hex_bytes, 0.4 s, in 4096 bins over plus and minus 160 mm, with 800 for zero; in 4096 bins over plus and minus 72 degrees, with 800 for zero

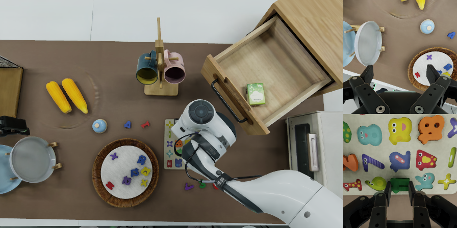R 79 836 79, -1 100 0, -100 -1 2, 32. L -433 504 10, -1 100 -10, 94 4 34, 87. Camera 859, 0 99 15, 100 0 0

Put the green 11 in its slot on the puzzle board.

7FD802809800800800FFE800800800800800800000
